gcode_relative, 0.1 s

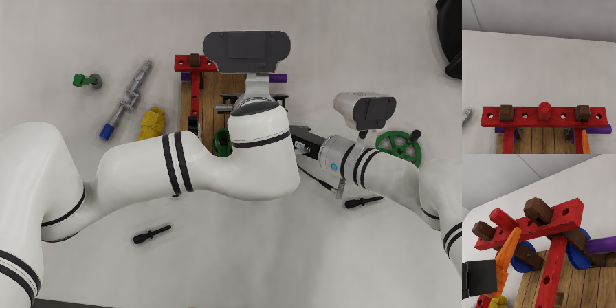R 440 -7 28, 42 72 -55, 34 -69 -64, 0. L 442 13 143, 48 4 -88, 9 -100 0, 11. Camera 105 10 1018, 27 3 -96, 10 -99 0

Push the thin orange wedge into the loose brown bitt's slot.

T2 G91 G1 X2.4 Y0.3 Z-2.2 A0.0 B0.0 C0.0 S0.0
